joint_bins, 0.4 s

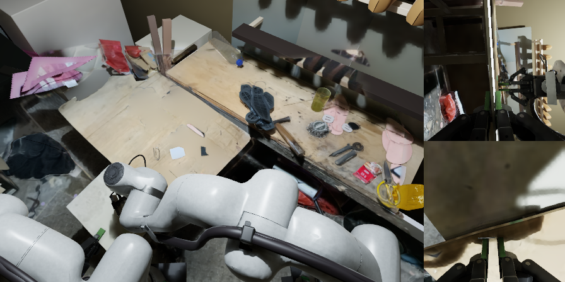R joints 69 46 -6 -90 -4 132 -51, 320 300 14, 9 -12 -99, 86 52 2, 11. L joints 63 64 24 -127 -69 69 107, 195 501 -22, 85 -53 5, -3 3 100, 4. Camera -1 52 1046, 48 1 -88, -3 -100 -2

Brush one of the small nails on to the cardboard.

126 123 133 133 132 122 126 33 128 128 128 128 128 128 128 0
